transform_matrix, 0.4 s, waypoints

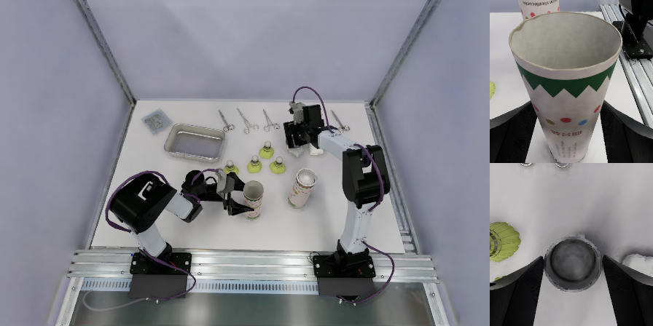R 490 -175 66, 64 27 -72, 38 -92 -1, 65. L 192 5 126, -4 -100 0, -100 4 -1, 64. Camera -171 16 963, 52 1 -86, 1 -100 -1
right matrix: 0.670 0.381 0.637 0.490 0.271 -0.925 0.268 -0.175 0.691 -0.007 -0.723 0.066; gripper: 0.065
left matrix: -0.007 -0.999 -0.044 0.192 0.003 0.044 -0.999 0.005 1.000 -0.007 0.003 0.126; gripper: 0.064

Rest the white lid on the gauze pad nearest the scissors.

right matrix: 0.674 0.373 0.638 0.486 0.270 -0.928 0.257 -0.179 0.687 -0.001 -0.726 0.051; gripper: 0.060
left matrix: 0.018 -0.999 -0.043 0.192 -0.005 0.043 -0.999 0.006 1.000 0.018 -0.005 0.123; gripper: 0.050
